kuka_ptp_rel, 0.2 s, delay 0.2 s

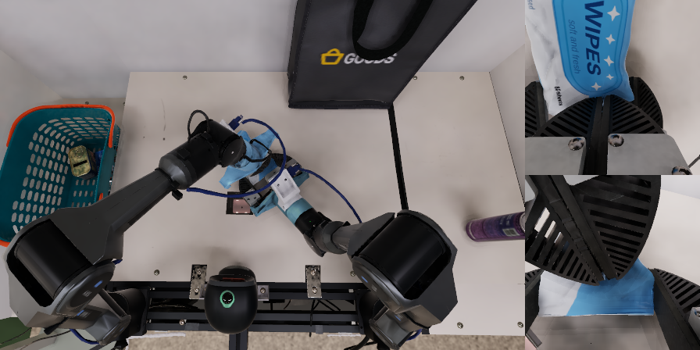R joints 41 113 -26 4 -60 -1, 328 -14 30, 73 56 -39, 61 -79 0, 84. L joints -40 110 -81 -9 48 -77, 327 -19 67, 17 -28 -95, 64 -70 32, 0. Camera 114 -28 702, 28 1 -96, 1 -100 -1

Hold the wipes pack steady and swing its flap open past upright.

R: GRIP(71.4)
L: PTP_REL {A1 -0.08, A2 -0.07, A3 -0.48, A4 0.14, A5 0.52, A6 -0.23}
